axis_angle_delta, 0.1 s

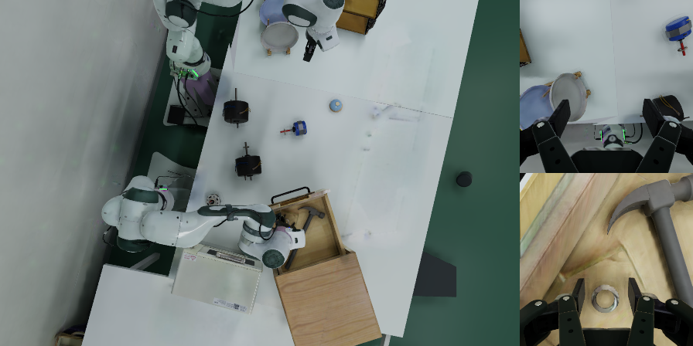R 652 -294 237, 16 31 -94, 89 -46 0, 49. L 554 395 366, -5 2 -100, -6 -100 -1, 87. Camera 503 -193 1554, -1 5 -100, 97 25 0

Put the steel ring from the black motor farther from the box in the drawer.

right position: 0.1 -0.1 0.0; rotation: -0.71 -0.10 0.70 0.5; gripper: 4.8
left gripper: 8.8
